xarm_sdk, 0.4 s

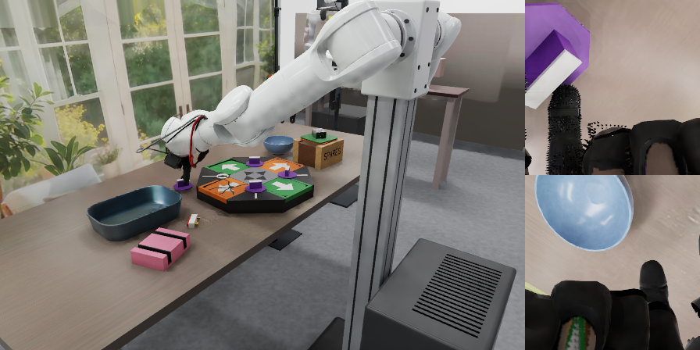R 484 -273 176, -16 10 -98, -98 7 17, 34, tips -12 -133 195, 1 -162 191, 0 -131 118, 8 -123 102, 20 -127 101. L 621 134 33, -11 7 -99, 87 -48 -13, 28, tips -30 142 190, -14 168 184, -19 132 96, -3 134 89, 8 132 78. Camera -325 938 550, 56 -73 -38, -79 -61 0
right.set_servo_cartesian([484.4, -273.2, 176.2, 170.4, 5.1, -94.9])
right.set_gripper_position(324)
right.move_thumb(-12.2, -133.0, 195.3)
right.move_index(0.9, -162.4, 190.8)
right.move_middle(0.3, -131.3, 118.4)
right.move_ring(8.4, -123.1, 102.4)
right.move_little(20.2, -126.9, 100.9)
left.set_servo_cartesian([621.0, 134.0, 33.1, -172.4, -0.2, 60.9])
left.set_gripper_position(260)
left.move_thumb(-30.3, 142.1, 189.7)
left.move_index(-14.3, 168.0, 184.1)
left.move_middle(-18.5, 132.3, 96.1)
left.move_ring(-3.4, 133.8, 88.8)
left.move_little(8.5, 132.0, 77.6)

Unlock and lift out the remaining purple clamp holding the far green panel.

right.set_servo_cartesian([490.4, -209.9, 151.0, 172.7, 3.0, -109.4])
right.set_gripper_position(357)
right.move_thumb(-11.3, -133.7, 195.0)
left.set_servo_cartesian([622.8, 134.2, 65.2, -172.9, -0.1, 60.9])
left.set_gripper_position(282)
left.move_thumb(-30.1, 142.2, 189.6)
left.move_index(-14.2, 167.8, 184.0)
